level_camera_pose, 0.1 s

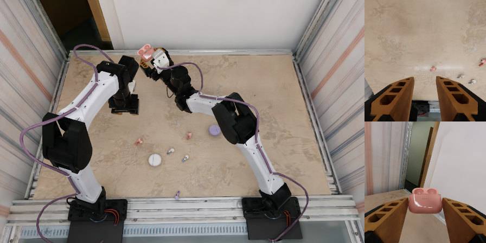R -123 737 713, -64 -17 75, 76 -23 60, 60. L -200 803 496, -5 100 8, 100 5 -2, 35. Camera 950, 0 87 50, 100 -1 0
R469684428436483575576477560060 L450701374495600508600505498035

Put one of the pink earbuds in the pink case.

R470692430436487576576479561018 L455711369495600497597504475036
